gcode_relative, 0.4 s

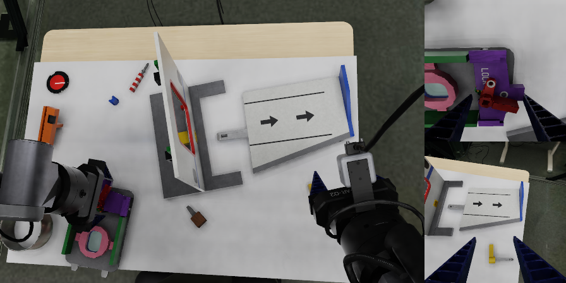R 246 -322 189, 68 18 -71, 24 -97 -2, 60. L 202 148 33, 0 1 -100, 99 -14 0, 80. Camera 155 -203 856, 21 13 -97, 3 -99 -13

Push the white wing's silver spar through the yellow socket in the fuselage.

T1 G91 G1 X70.9 Y-27.7 Z-39.2 A-3.7 B14.7 C-3.1 S49.5
T2 G91 G1 X9.6 Y-11.0 Z28.6 A-1.3 B5.9 C12.1 S78.5
